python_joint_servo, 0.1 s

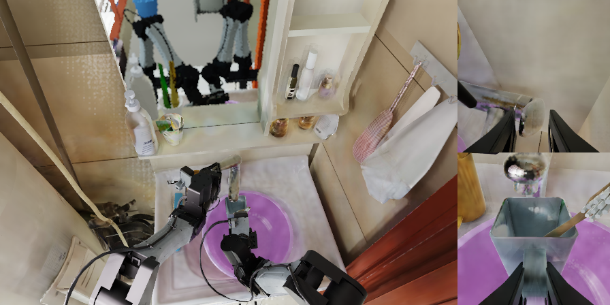R joints 41 98 30 37 41 16, 357 -85 76, 92 -7 -39, -4 -100 8, 18. L joints -32 112 72 24 -9 -92, 505 -29 184, 89 -37 -28, 25 -12 96, 31. Camera -26 2 958, 61 -8 -79, -13 -99 0
right.servo_j([0.716, 1.708, 0.526, 0.641, 0.713, 0.288])
right.gripper.move(0.018)
left.servo_j([-0.555, 1.961, 1.254, 0.423, -0.153, -1.600])
left.gripper.move(0.031)

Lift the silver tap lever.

right.servo_j([0.726, 1.698, 0.537, 0.632, 0.741, 0.287])
right.gripper.move(0.000)
left.servo_j([-0.552, 1.989, 1.282, 0.423, -0.167, -1.620])
left.gripper.move(0.030)
